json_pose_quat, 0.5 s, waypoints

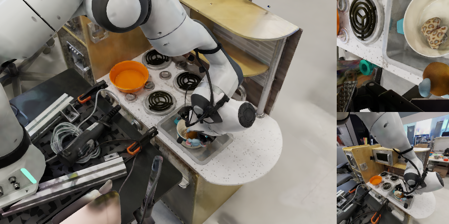R 530 -85 143, -3 63 -78, 18 -76 -62, 88. Camera 7 -624 1136, 40 49 -77, 78 -63 0
{"arm": {"position": [0.530, -0.085, 0.143], "rotation": [0.334, -0.938, -0.092, -0.016], "gripper": 0.088}}

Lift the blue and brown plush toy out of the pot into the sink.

{"arm": {"position": [0.571, -0.098, 0.146], "rotation": [0.382, -0.921, 0.070, -0.027]}}
